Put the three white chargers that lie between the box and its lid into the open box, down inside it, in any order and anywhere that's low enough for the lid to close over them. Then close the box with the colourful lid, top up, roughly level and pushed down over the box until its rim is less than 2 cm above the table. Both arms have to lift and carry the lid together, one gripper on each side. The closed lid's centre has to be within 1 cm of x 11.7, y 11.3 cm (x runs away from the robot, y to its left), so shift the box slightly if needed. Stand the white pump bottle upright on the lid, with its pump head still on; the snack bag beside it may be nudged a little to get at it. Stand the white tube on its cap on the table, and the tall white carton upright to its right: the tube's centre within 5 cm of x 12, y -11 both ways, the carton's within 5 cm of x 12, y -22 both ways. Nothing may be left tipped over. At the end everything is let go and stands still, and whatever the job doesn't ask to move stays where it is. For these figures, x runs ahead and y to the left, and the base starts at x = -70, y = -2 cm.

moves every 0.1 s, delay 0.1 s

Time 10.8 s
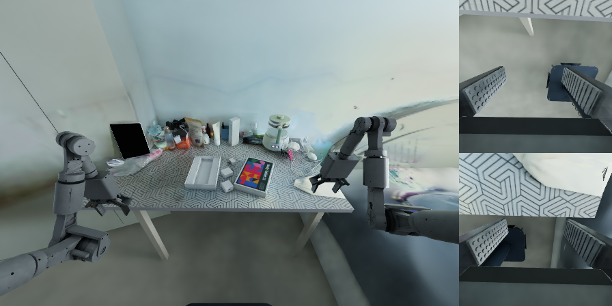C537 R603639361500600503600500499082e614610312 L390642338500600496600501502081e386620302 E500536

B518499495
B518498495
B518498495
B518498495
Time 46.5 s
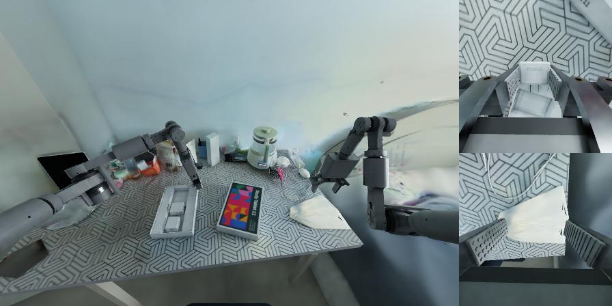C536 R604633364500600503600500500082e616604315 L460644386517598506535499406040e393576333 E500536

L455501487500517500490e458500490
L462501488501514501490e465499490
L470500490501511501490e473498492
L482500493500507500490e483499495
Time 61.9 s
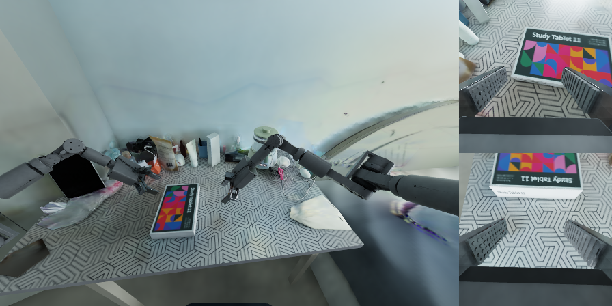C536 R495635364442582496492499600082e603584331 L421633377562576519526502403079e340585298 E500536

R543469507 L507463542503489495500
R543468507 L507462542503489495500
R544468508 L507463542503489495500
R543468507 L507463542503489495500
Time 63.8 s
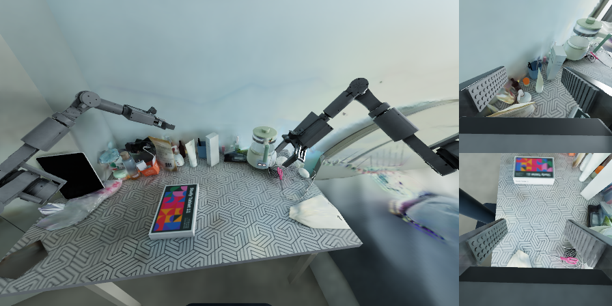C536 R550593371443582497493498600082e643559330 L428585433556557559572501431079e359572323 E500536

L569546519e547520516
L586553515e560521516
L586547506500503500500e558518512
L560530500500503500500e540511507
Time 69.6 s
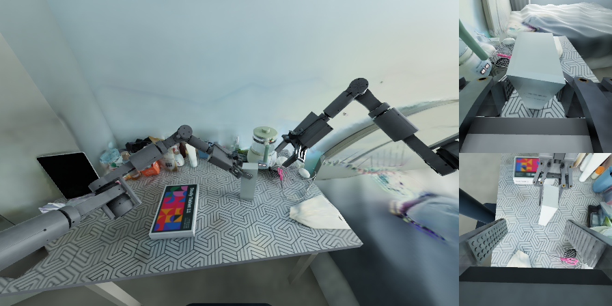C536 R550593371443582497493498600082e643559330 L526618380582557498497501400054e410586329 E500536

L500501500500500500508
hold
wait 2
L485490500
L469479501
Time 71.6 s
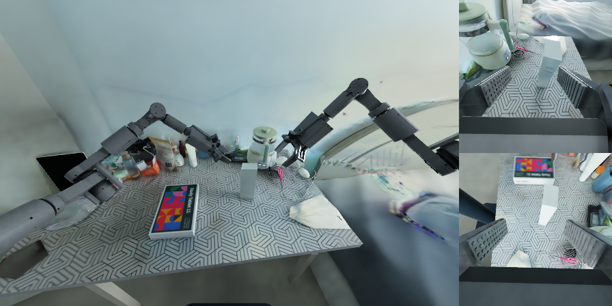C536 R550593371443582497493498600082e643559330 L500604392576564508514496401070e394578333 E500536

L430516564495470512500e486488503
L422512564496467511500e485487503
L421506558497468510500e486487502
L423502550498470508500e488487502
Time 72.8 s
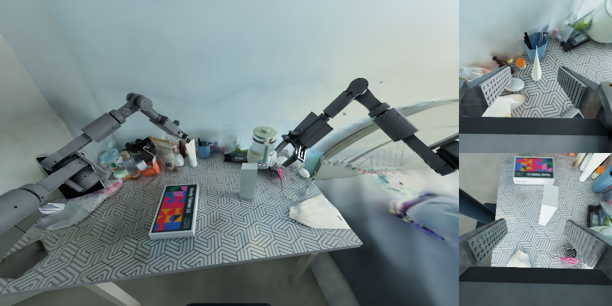C536 R550593371443582497493498600082e643559330 L439609437531582549585500447070e383568335 E500536

L501506501500505500495
L502512503500510500495
L501508502500505500500
L501508501500505500493
L502511502500510500494
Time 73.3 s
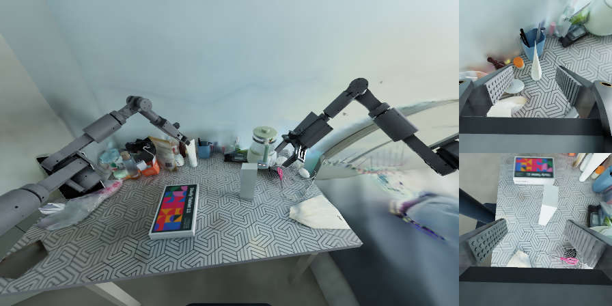C536 R550593371443582497493498600082e643559330 L440613437535582546579501439065e384568335 E500536

L501507501499506500495
L503507503
L505510506
L505510505
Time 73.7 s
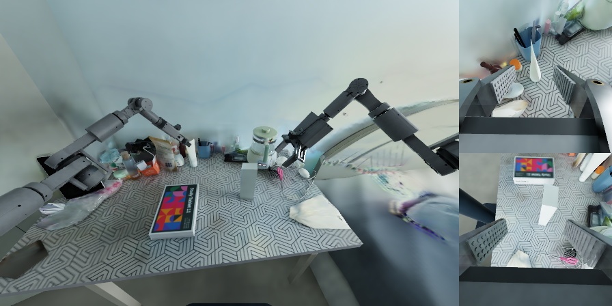C536 R550593371443582497493498600082e643559330 L441616438538582543574500433058e387567336 E500536

L505510504
L506511505
L505510505
L505510505
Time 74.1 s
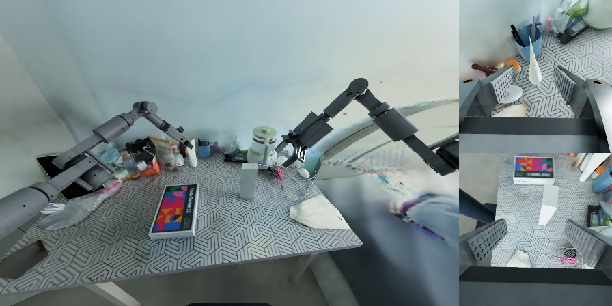C536 R550593371443582497493498600082e643559330 L443621441538582543575500433058e391568337 E500536

L505510505
L505509505
L503506503
L501502500500500500460
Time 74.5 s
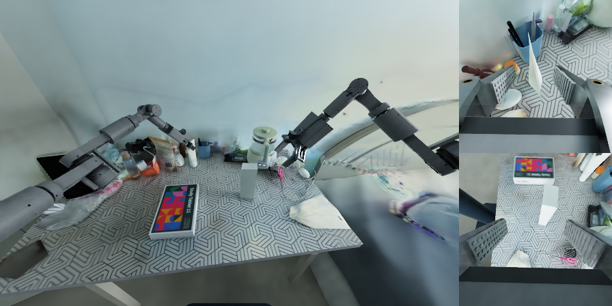C536 R550593371443582497493498600082e643559330 L445625443538582543574500433058e395567337 E500536

L500500500500500500460
L500500500500500500460
L500500500500500500479
L500500500500500500493
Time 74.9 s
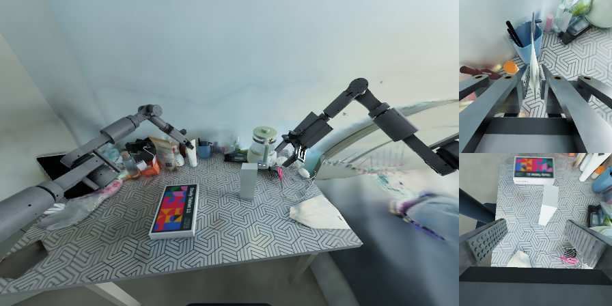C536 R550593371443582497493498600082e643559330 L445625443538582543575500433014e395567338 E500536

L500500500501500500493
L500500500500500500493
L495480494
L490460489
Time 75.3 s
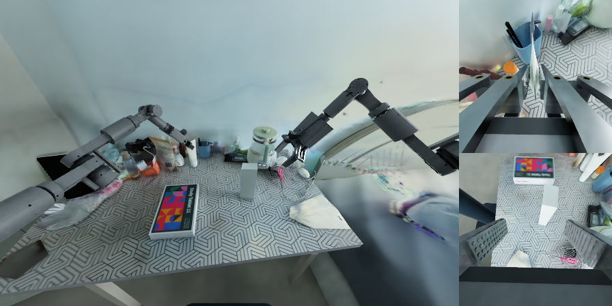C536 R550593371443582497493498600082e643559330 L446624442538582542574500433013e394567337 E500536

L492474495
L497493500
hold
hold
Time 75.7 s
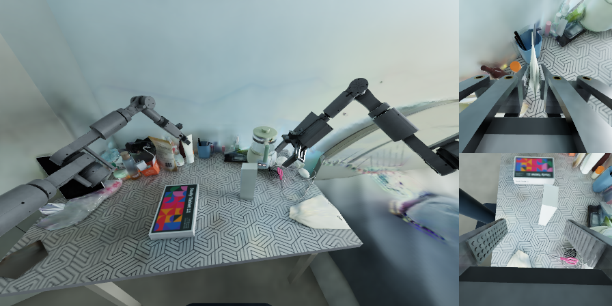C536 R550593371443582497493498600082e643559330 L442615440538582543575500433013e389565337 E500536

hold
hold
L503501497500501500490e499503499
L514504489500503500490e500507498
L528507478499505501490e503513496
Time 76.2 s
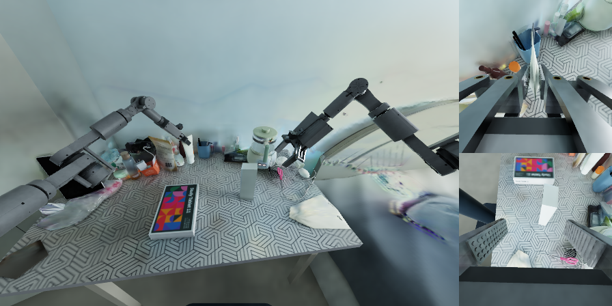C536 R550593371443582497493498600082e643559330 L444615439538582542574500432013e390566337 E500536

L538511467498507502490e507517495
L545512458498509502490e508521493
L550511450499510502490e508524492
L550510443499510501490e509526490
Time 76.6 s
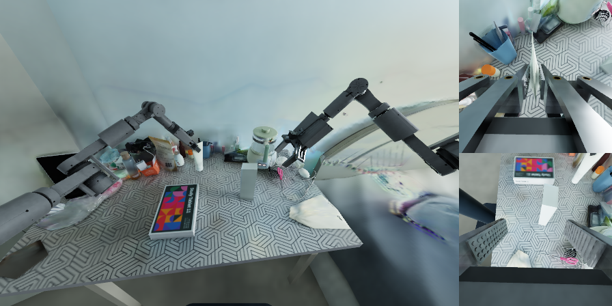C536 R550593371443582497493498600082e643559330 L462619424541584536565500424013e392573335 E500536

L549507439499510500490e510527488
L545504437500509500490e510527487
L539500439501508499490e509526486
L534497443501508498490e509524486
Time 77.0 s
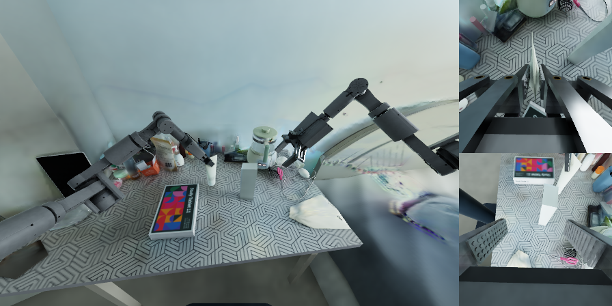C536 R550593371443582497493498600082e643559330 L481621397545585529555500416013e396584330 E500536

L526496450501506498490e508521487
L519495458501504497490e506517489
L513495469501503497490e504513491
L507498482e503507495
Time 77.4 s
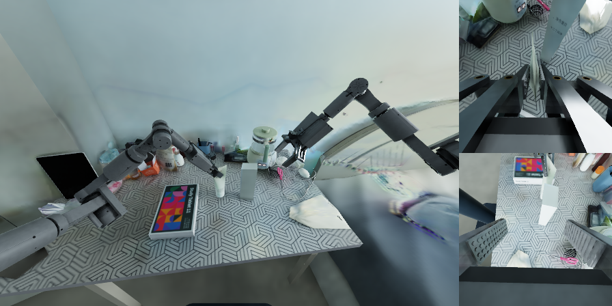C536 R550593371443582497493498600082e643559330 L492619377550582527547500412013e399592325 E500536

L502500494e502502498
hold
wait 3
L500506500
L500512500
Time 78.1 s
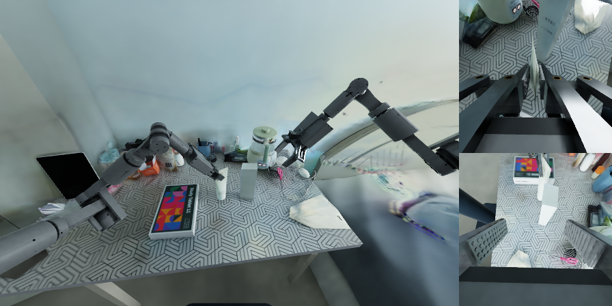C536 R550593371443582497493498600082e643559330 L493619375551582527547500412013e400594324 E500536

L500515499
L500511499
L499509499
L499505500500500500540
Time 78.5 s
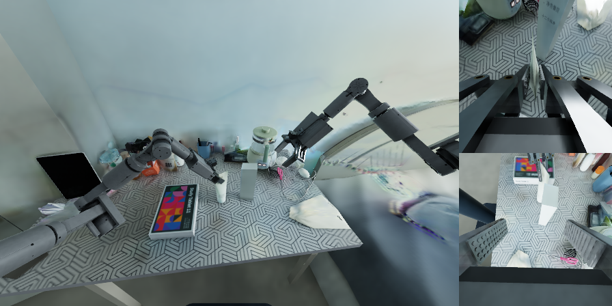C536 R550593371443582497493498600082e643559330 L493624374550582527547500412013e399597322 E500536

L500502500500500500540
L500500500500500500540
L500500500500500500520
L500500500500500500507
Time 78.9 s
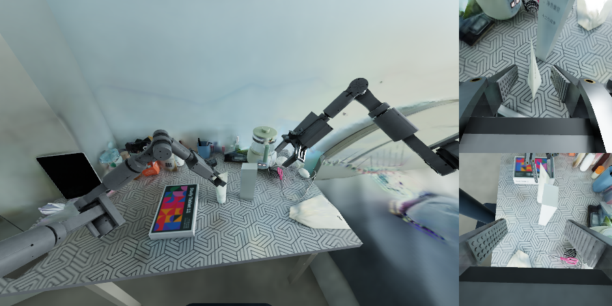C536 R550593371443582497493498600082e643559330 L493624375551582527547500412054e399597322 E500536

hold
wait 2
L490484495
L481469490
L480462491
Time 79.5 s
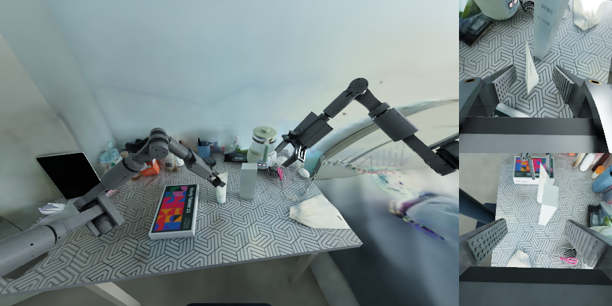C536 R550593371443582497493498600082e643559330 L491620372551582526547499412057e398596322 E500536

L482460492
L485459497
L486458504
L493475504
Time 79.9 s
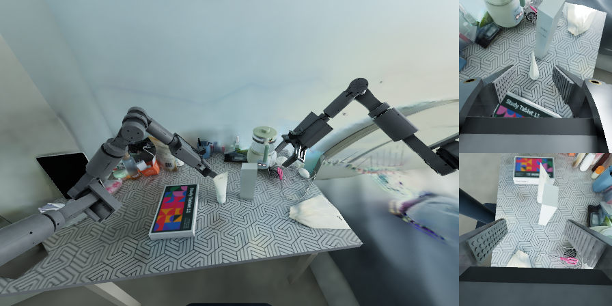C536 R550593371443582497493498600082e643559330 L483603369551582526547500412057e395589327 E500536

L499493502
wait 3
B505498497
B509497494
B514496491
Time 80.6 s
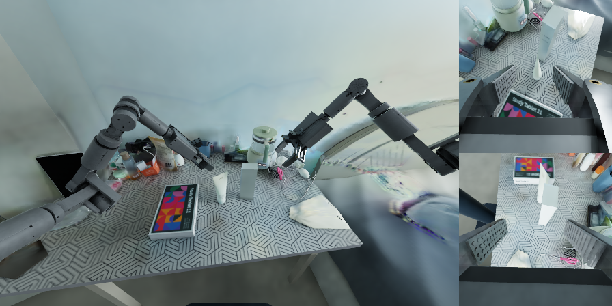C536 R550593372443582497493498600082e643559330 L481598371551581528547501412057e395585330 E500536

B516495490
B517495490
B517495490
B517495490
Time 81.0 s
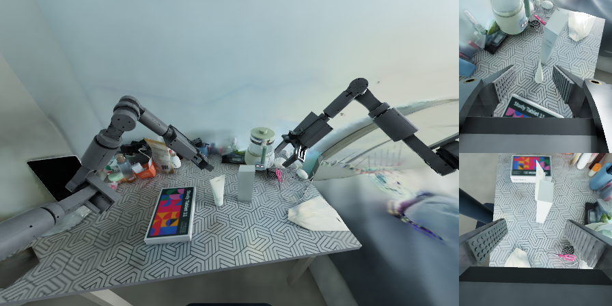C535 R545598371443582497493498600082e638565328 L477604370551581528547501412057e390590329 E500536

B517495490
B516495490
B516495489
B516495489
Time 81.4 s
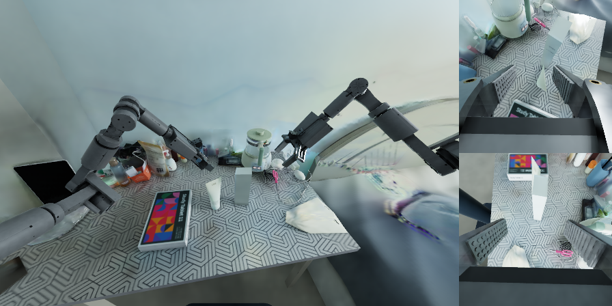C536 R549597373443582497493498600082e642564331 L481603373551581528547501412057e393589332 E500536

B517495489
B517495489
B512496493
B507498496
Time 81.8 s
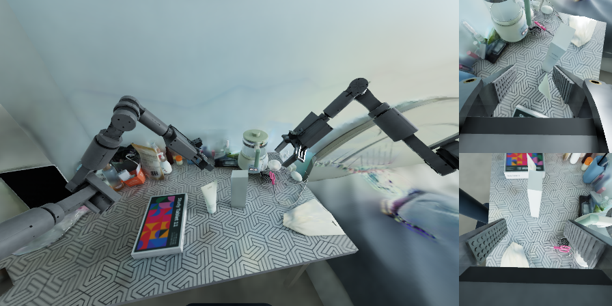C535 R547595372443582498494498600082e640561329 L479600373551581527546501411057e391587332 E500536

hold
hold
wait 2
L494485505
L488470510
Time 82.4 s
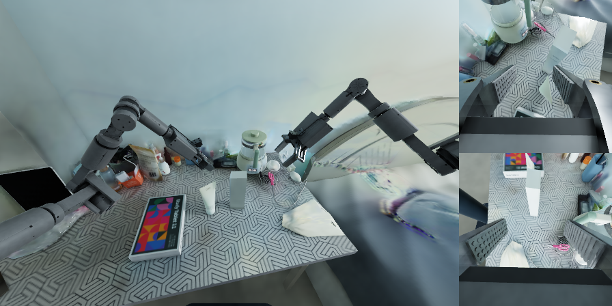C536 R553596369443582497493498600082e646563327 L485601369551582527546500411057e397588329 E500536

L493480507
L499494502
hold
hold
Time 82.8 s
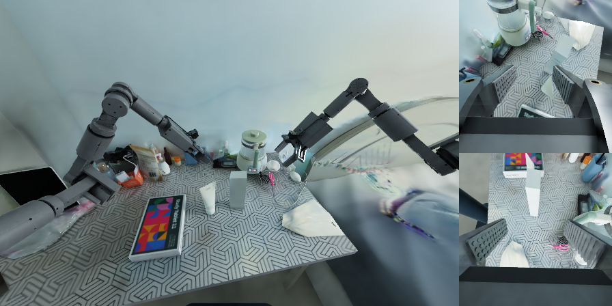C536 R553596369443582497493498600082e646563327 L482594371551581528547500412057e397583331 E500536

hold
L500502501499499501500e501500500
L500506505498496501500e503499501
L500513510495491502500e504500500
L499520514493487503500e507499501
L497525517492484503500e509500501
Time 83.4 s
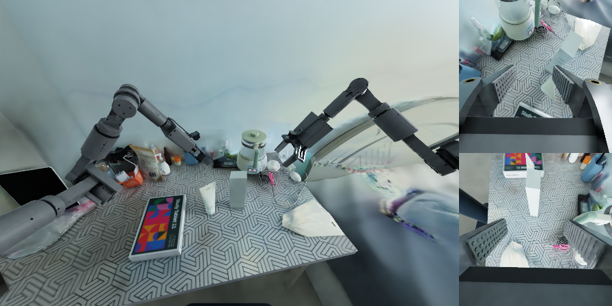C536 R553596369443582497493498600082e646563327 L481599374546584527555496417057e399583331 E500536

L495531519491480505500e510500501
L492535522491476506500e513498502
L488537524492473507500e514498501
L483540525493471508500e516498501
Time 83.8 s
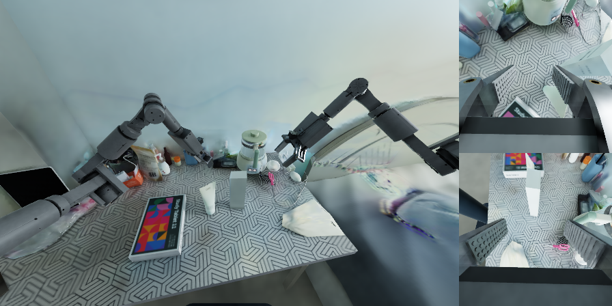C536 R553596369443582497493498600082e646563327 L478613383530591528581492441057e403582332 E500536

L478539526495470509500e516498501
L473538527498468510500e517497501
L468535526500467510500e517498500
L464530525503467510500e518498499
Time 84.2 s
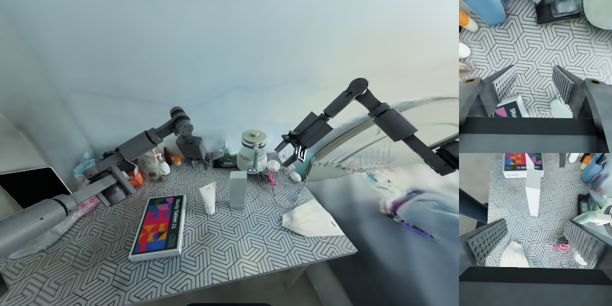C536 R553596369443582497493498600082e646563327 L468629395503595531599501487057e410581332 E500536

L460524525507467511500e518498499
L457517524509468511500e518497499
L456509523512470510500e517497499
L455502521514472511500e516498498
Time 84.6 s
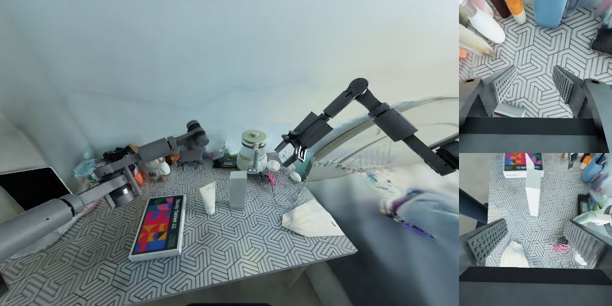C536 R553596369443582497493498600082e646563327 L449639406471589535591514538057e418580332 E500536

L457496519515475510500e516497498
L460491517516478509500e514498498
L463487515516481509500e514498498
L469484512515484508500e513498498
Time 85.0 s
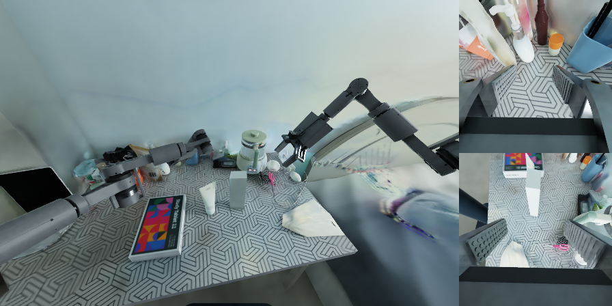C536 R553596369443582497493498600082e646563327 L431636415445574539568512572057e424579331 E500536

L474484509514487506500e510498498
L479485507512489505500e508499498
L486489505508493503500e507498499
L492493503504496502500e503499499
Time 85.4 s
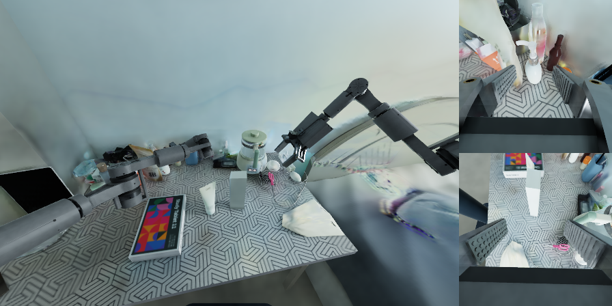C536 R553596369443582497493498600082e646563327 L420630418432561540553502585057e428578330 E500536

L497498501e502500500
hold
hold
hold
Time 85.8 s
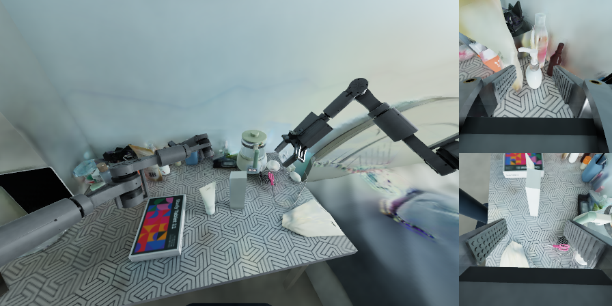C536 R553596369443582497493498600082e646563327 L419628419430559540550501586057e430578330 E500536

hold
L495504502500500500494
L491508504500500500494
L493505502500500500495
L492506501500500500491
L490508504500500500492
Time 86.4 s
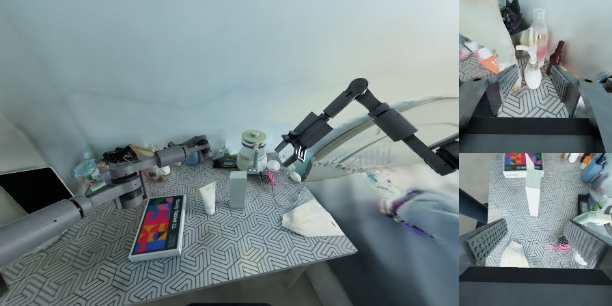C536 R553596369443582497493498600082e646563327 L418631420431559541551501586050e429579330 E500536

L493506502500500500494
L493506503
L491508505
L491507504
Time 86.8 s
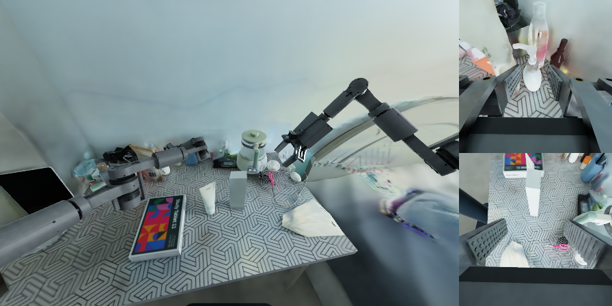C536 R553596369443582497493498600082e646563327 L415634422431560541551500586041e428580330 E500536

L491507504
L490508505
L491508505
L491508504
